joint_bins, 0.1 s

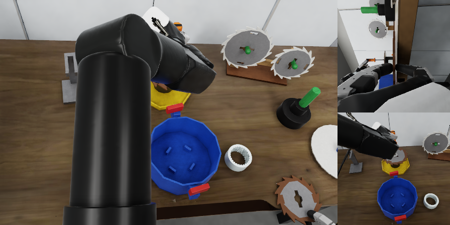R joints 39 -64 27 -40 124 -12 -32, 178 -309 7, 97 23 0, 0 1 -100, 3, tips -5 132 176, -4 153 173, -14 122 115, -33 124 111, -52 127 109. L joints -96 16 -119 11 -130 3 72, 613 3 230, 56 -62 -55, 78 62 11, 24, tips 9 121 179, 8 165 176, 17 124 114, 36 124 110, 55 128 108. Camera 84 181 724, 50 -20 -84, -16 -98 14

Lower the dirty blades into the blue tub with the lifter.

128 128 128 128 128 128 128 0 128 128 128 128 128 128 128 128 128 128 128 128 128 128 128 128 128 128 128 128 128 128 0 128 128 128 128 128 128 128 128 128 128 128 128 128 128 128
